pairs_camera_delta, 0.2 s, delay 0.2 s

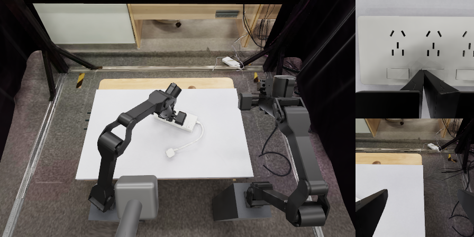R 312 -86 774, -2 -34 94, 100 -3 1, 86. L -48 -5 993, 8 27 96, 92 34 -18, 0. Camera 908, 0 -48 -88

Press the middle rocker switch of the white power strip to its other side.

R: position x=+0 y=+0 z=+0 rotation rx=+0.0 ry=-0.1 rz=+0.0 grip=+1 | L: position x=+0 y=+0 z=+0 rotation rx=+0.1 ry=+0.2 rz=+0.1
